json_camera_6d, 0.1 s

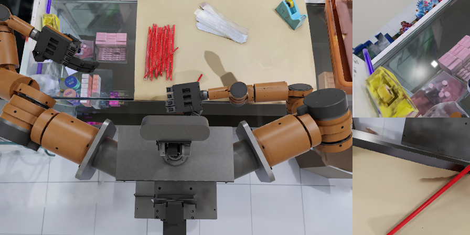R 13 -45 1303, 4 14 99, 87 48 -10, 24, tips -96 -80 143, -87 -102 144, -63 -118 141, -37 -90 42, -19 -109 35. L -507 -321 1282, 0 -38 92, 100 0 0, 151, tips -94 46 167, -183 207 115, -160 232 111, -37 90 43, -19 109 34. Camera 1270, 0 -22 -98
{"right": {"position": [0.013, -0.045, 1.303], "rotation": [0.493, -0.864, 0.100, 0.869, 0.484, -0.104], "gripper": 0.024, "thumb": [-0.096, -0.080, 0.143], "index": [-0.087, -0.102, 0.144], "middle": [-0.063, -0.118, 0.141], "ring": [-0.037, -0.090, 0.042], "little": [-0.019, -0.109, 0.035]}, "left": {"position": [-0.507, -0.321, 1.282], "rotation": [-0.003, -0.924, -0.382, 1.000, -0.004, 0.003], "gripper": 0.151, "thumb": [-0.094, 0.046, 0.167], "index": [-0.183, 0.207, 0.115], "middle": [-0.160, 0.232, 0.111], "ring": [-0.037, 0.090, 0.043], "little": [-0.019, 0.109, 0.034]}}

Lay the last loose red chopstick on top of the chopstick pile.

{"right": {"position": [0.013, -0.042, 1.312], "rotation": [0.501, -0.860, 0.100, 0.864, 0.491, -0.106], "gripper": 0.024, "thumb": [-0.096, -0.080, 0.142], "index": [-0.087, -0.102, 0.143], "middle": [-0.063, -0.117, 0.138], "ring": [-0.037, -0.090, 0.042], "little": [-0.019, -0.109, 0.035]}, "left": {"position": [-0.507, -0.321, 1.282], "rotation": [-0.003, -0.924, -0.382, 1.000, -0.004, 0.003], "gripper": 0.151, "thumb": [-0.094, 0.046, 0.167], "index": [-0.183, 0.207, 0.115], "middle": [-0.159, 0.231, 0.111], "ring": [-0.037, 0.090, 0.043], "little": [-0.019, 0.109, 0.034]}}
